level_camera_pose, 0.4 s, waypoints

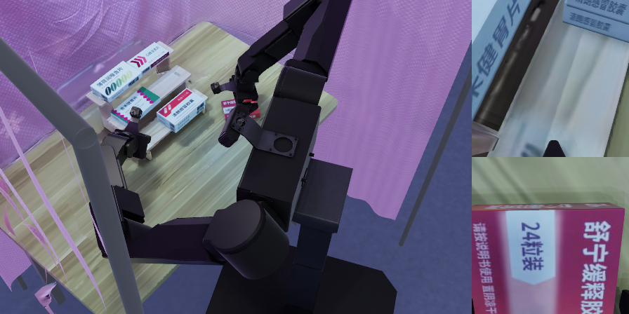R 16 1403 1253, -13 99 -2, -20 0 98, 83. L -279 1368 1081, 22 73 65, 95 0 -32, 0. Base. Camera 1423, 0 80 60, 100 0 0
R504851563487599498480500598083 L430842520522573565595500468000 B500500500

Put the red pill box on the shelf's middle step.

R504851563487599497479501598074 L430844519522573564595500468000
